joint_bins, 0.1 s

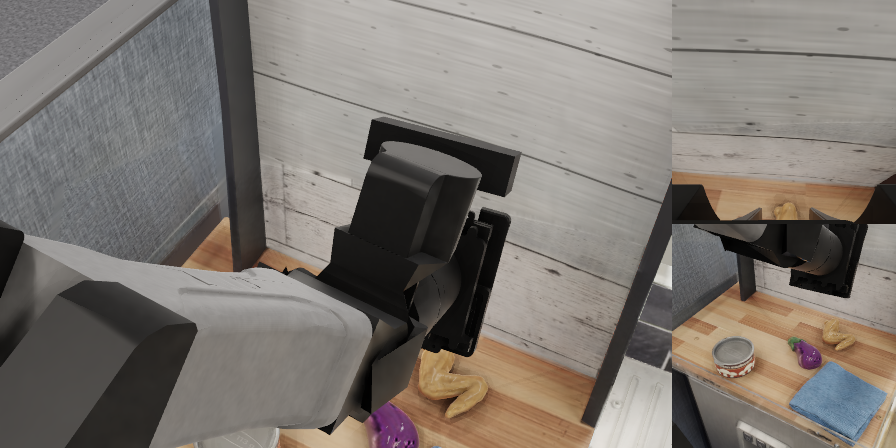R joints -4 82 35 16 -7 -5, 377 -13 100, 85 5 -52, 6 -100 1, 40. Camera -35 -141 612, 62 32 -71, 46 -89 0

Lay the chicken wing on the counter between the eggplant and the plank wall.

128 128 128 128 128 128 138
